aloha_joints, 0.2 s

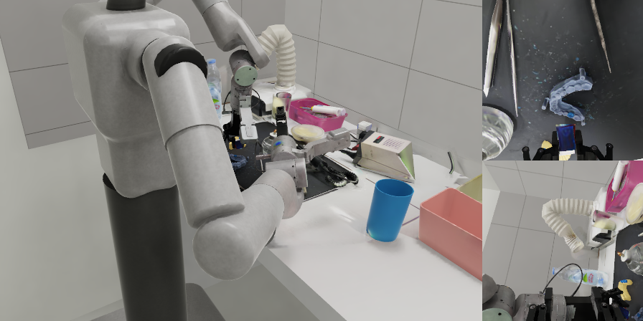R joints -13 52 -26 -119 114 14 17, 353 -55 193, 56 83 4, 17 -6 -98, 45. L joints -118 10 138 -110 -61 51 -33, 327 123 62, 9 25 -96, -94 34 0, 18. Camera -266 -888 638, 45 75 -48, 86 -51 0
[-2.058, 0.166, 2.403, -1.927, -1.071, 0.889, -0.567, 0.26, -0.221, 0.900, -0.456, -2.079, 1.994, 0.246, 0.289, 0.64]

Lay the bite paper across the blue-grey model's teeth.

[-2.028, 0.110, 2.396, -1.926, -1.033, 0.863, -0.555, 0.20, -0.221, 0.900, -0.456, -2.079, 1.994, 0.246, 0.289, 0.66]
